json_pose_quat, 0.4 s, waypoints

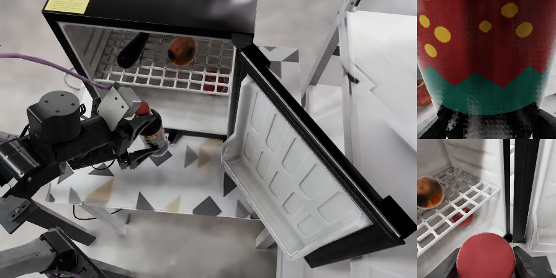R 357 -176 391, 92 -14 -37, -20 -97 -11, 35. L 360 -160 244, 86 -51 -11, -52 -85 -12, 61. Camera 184 -496 960, 34 28 -90, 64 -77 0
{"right": {"position": [0.357, -0.176, 0.391], "rotation": [0.010, 0.821, -0.114, 0.560], "gripper": 0.035}, "left": {"position": [0.360, -0.160, 0.244], "rotation": [0.137, 0.704, -0.240, 0.654], "gripper": 0.061}}

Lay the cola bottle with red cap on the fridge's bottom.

{"right": {"position": [0.356, -0.193, 0.380], "rotation": [-0.158, 0.821, -0.213, 0.506], "gripper": 0.000}, "left": {"position": [0.356, -0.132, 0.255], "rotation": [0.002, 0.728, -0.358, 0.585], "gripper": 0.020}}
